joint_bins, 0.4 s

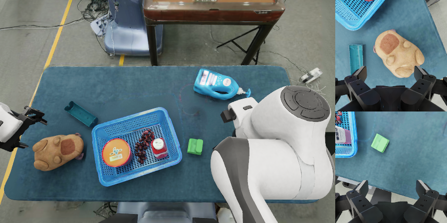R joints 1 -30 2 -149 3 119 -63, 374 -221 286, -2 2 -100, 35 -94 -2, 85. L joints 11 -16 15 -141 5 125 94, 398 450 260, 0 0 -100, -89 45 0, 85. Camera 253 -31 859, 38 3 -92, 5 -100 -2

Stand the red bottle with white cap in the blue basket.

129 128 127 128 127 128 129 254 128 128 128 128 128 128 128 255
